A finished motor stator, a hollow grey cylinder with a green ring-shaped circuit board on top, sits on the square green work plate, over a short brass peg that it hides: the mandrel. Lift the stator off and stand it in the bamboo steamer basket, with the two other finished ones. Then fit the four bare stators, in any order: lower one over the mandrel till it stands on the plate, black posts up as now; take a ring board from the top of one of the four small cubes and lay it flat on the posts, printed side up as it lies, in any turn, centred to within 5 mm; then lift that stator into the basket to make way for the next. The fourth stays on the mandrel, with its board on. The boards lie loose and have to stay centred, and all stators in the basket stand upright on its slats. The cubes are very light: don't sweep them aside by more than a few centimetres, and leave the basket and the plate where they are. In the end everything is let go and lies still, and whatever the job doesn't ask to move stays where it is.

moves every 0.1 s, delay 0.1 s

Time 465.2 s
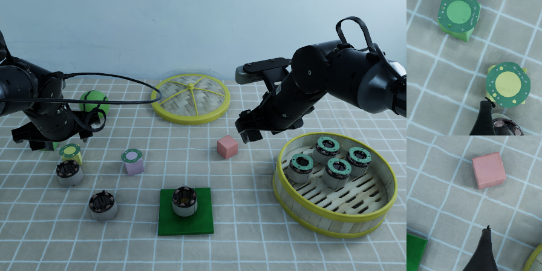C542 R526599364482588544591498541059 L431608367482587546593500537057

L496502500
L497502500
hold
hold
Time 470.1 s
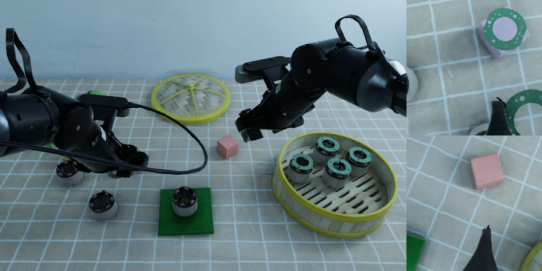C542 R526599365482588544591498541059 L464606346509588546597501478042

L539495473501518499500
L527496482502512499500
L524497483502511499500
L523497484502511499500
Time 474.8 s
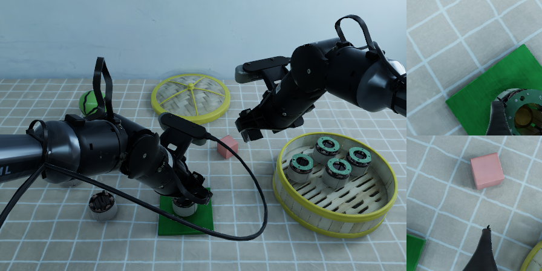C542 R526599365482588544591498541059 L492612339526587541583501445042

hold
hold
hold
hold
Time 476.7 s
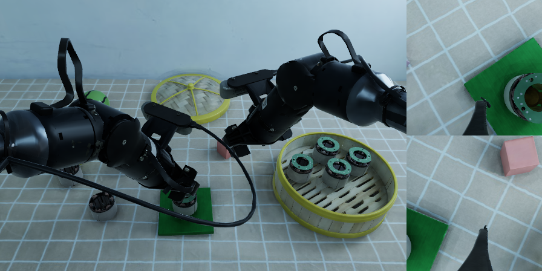C542 R516602355479589541587498550063 L481606337523588542587501451064

R472500472501491501500 L457505491500489500500
R473500472501491501500 L458503493501489499500
R473500472501491501500 L458502493502489499500
R482499481501494501500 L471501496502492500500
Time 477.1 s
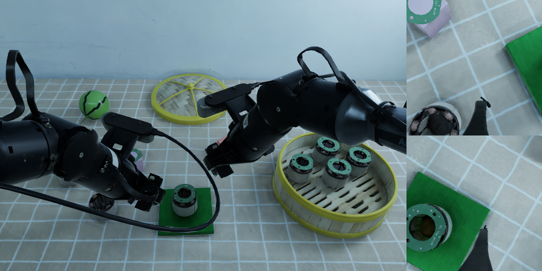C542 R507604346475589539581497558063 L468608334518588544593500462064

R484499482501494501500 L474501496502493500500
R484499483501495502500 L475501496501494500500
R485499483501495502500 L474501495501494500500
R488497487501496501500 L481500497501496500500
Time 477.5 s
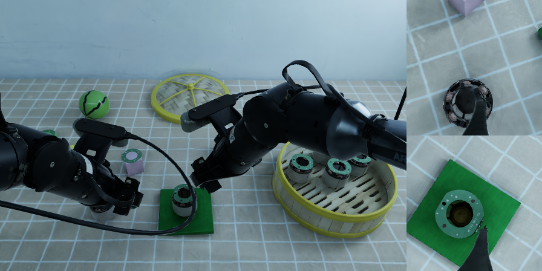C542 R503605341473589537578497563063 L460609333515588545595500469064

R490497489501497501500 L485500497502497500500
R492497490501497501500 L486500498502497500500
R492497490501497502500 L486500497501496500500
R493497491 L487500498501497500500
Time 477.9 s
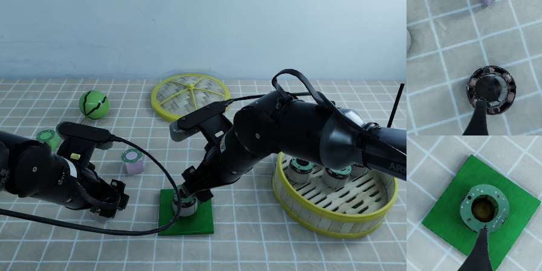C542 R500605339472589537576497565063 L457609332513588546596501471064

R494497492501498501500 L489499498501497500500
R494496492 L489500497
R494496492500498501500 L490500497501498499500
R495497493 L490500498501498499500
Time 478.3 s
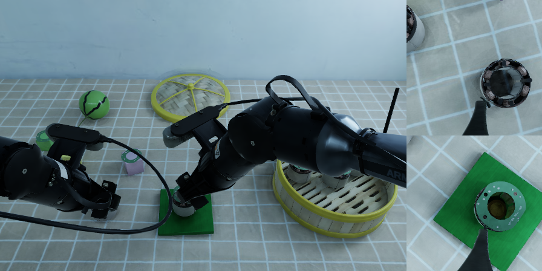C542 R498606336470588536574497567063 L453609332512588546597501474064

R498497496 L494499499
R499496497 L496499499
R500496498 L498499499
R500496498 L498499499
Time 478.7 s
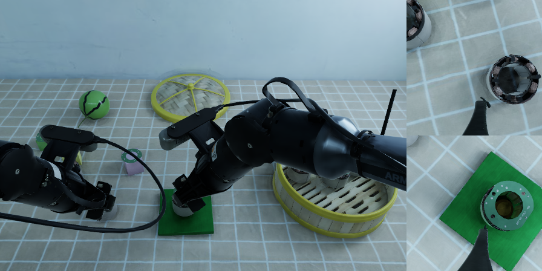C542 R497606336470588536574497568063 L452609331512588546597500475064

R500496498 L498498499
R500497498 L498498499
R500497498
R500498499
hold
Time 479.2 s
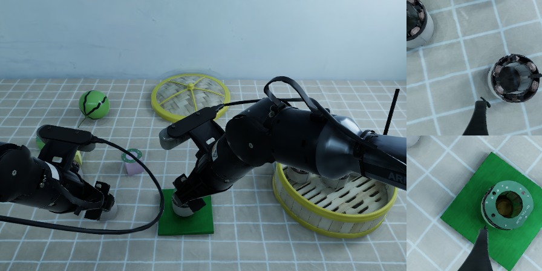C542 R497605335470588536574497568063 L452609331512587547597500475064

hold
hold
R495509501500499500500 L502508505
R489518503 L503516509
R486525504500498500500 L504523512
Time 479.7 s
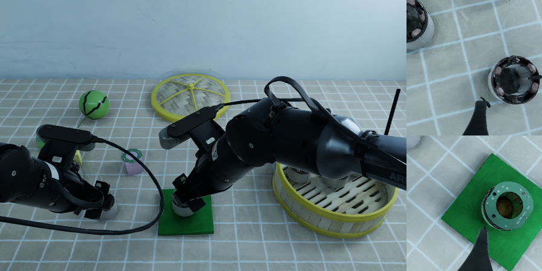C542 R496605336469587537573497568063 L452610333512587548597500475064

R486530505 L504525511
R488527506 L504523509
R492518504 L502516506
R493514505 L502513505
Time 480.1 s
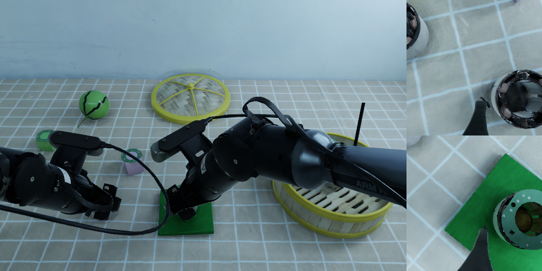C542 R493614336469588536572497569063 L453616336512587548597500475064

R493511506 L502512504
R493511507 L502512505
R494511506 L502512505
R494510506 L502511505
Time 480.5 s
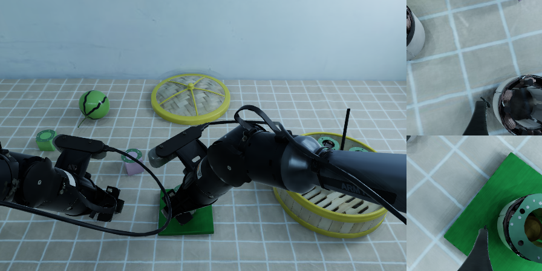C542 R492617337469588536572497569063 L453619337512587548597500476064

R494510506 L502510505
R493510506 L502510505
R494507506 L502507505
R495505504 L502505504
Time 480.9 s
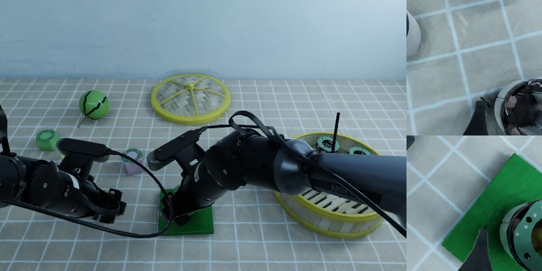C542 R490619338469588535572497569063 L453622338512587547597500476064

R497503504 L501503503
R497502503 L501502503
R497502503 L502502503
R497502503 L502502503
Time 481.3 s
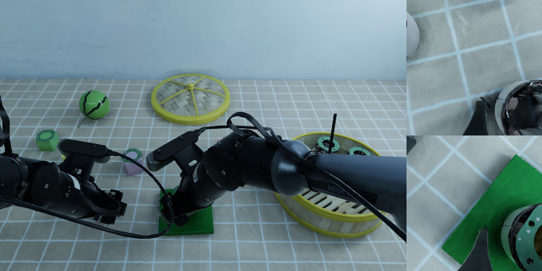C542 R490620339469588536572497569063 L453622338512587547597500475064

R498502502 L501501503
R499501501 L501500502
hold
hold
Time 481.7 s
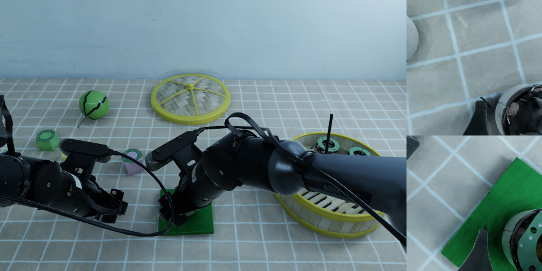C542 R490620339469588536572497569063 L454622338512587547597500475064

hold
R500500500500499500474 L500500500500500501475
R500500500500499500474 L500500500500500501475
R500500500500499500486 L500500500500500500486
R500500500500500500493 L500500499500500500493
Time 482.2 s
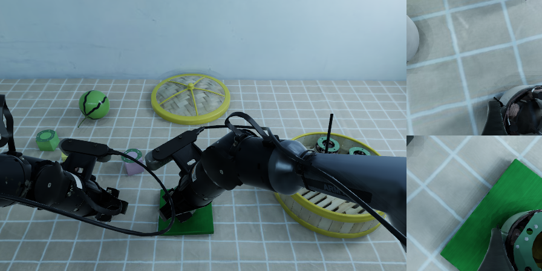C542 R490620339469588536572497569046 L454622339512587547597500476046

R500501500500500500493 L500500500500500500493
R500500500500500500493 L500500500500500500493
R498493502 L501493502
R496485504 L501486504
R497474503 L502477504
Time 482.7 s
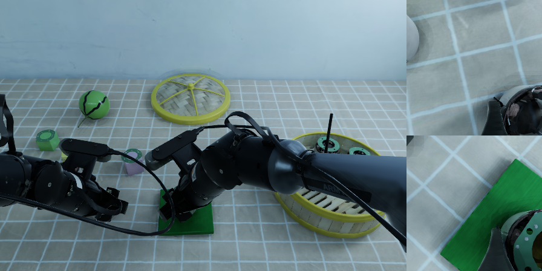C542 R490620339470589535572497569046 L454622338511588546597500476046

R498464503 L503467504
R508458503502505502490 L509462504502502500490
R517453503502511503490 L515462503503504500490
R528459503503518503490 L521469503503505499490
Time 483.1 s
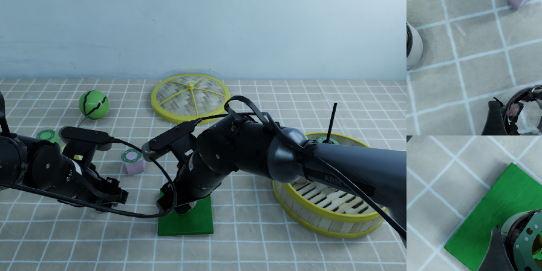C542 R491611339472589535576499565046 L457613339512589544596501473046

R538468505503522501490 L524476502503506499490
R546479505502524500490 L524482501503506499490
R551485505502525499490 L524485501502505499490
R552487505502525500490 L524487502502505499490
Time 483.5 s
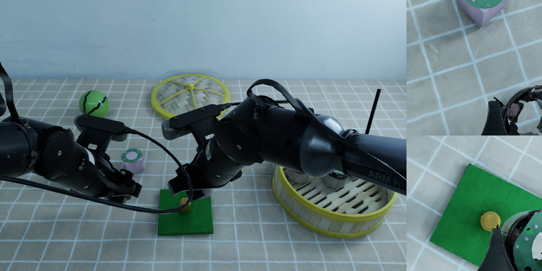C542 R503606339482589542590498544046 L464610339515588544594500466046

R551486505502525500490 L524489502502505499490
R550485505502526500490 L524491502502506499490
R550485505502526500490 L523493502502505500490
R551486504503526499490 L523493502502505500490
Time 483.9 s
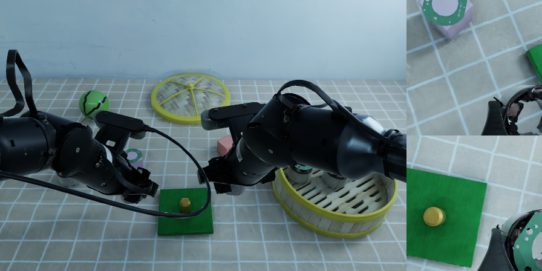C542 R517604340494589545598498518046 L472609338518588543592501460046

R552486504503525499490 L524492502502505499490
R552487503502525499490 L524492502502506499490
R552487503502526499490 L524492502501506499490
R552487502502526499490 L524493502501506499490
